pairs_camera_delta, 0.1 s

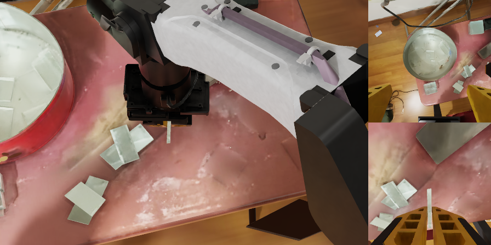R -20 -6 696, 1 41 91, 100 1 -1, 4. L -274 -92 469, -1 -7 100, 100 1 1, 94. Camera 701, 1 -40 -91

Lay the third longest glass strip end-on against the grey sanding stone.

R: position x=+31 y=-19 z=-7 rotation rx=+1.2 ry=-5.8 rz=-8.8 grip=-4 | L: position x=+0 y=+0 z=+0
